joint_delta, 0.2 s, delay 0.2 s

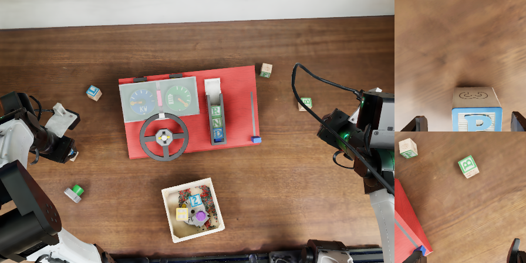R joints -7 62 62 -53 0 28, 288 -285 231, 60 -7 -80, -44 -86 -25, 50. L joints 25 105 68 -46 6 52, 321 380 41, 14 -6 -99, -42 -91 -1, 51. Camera 34 36 895, 36 -2 -93, -4 -100 1

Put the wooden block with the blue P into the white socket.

R500500500500500500499 L497525505495498497501
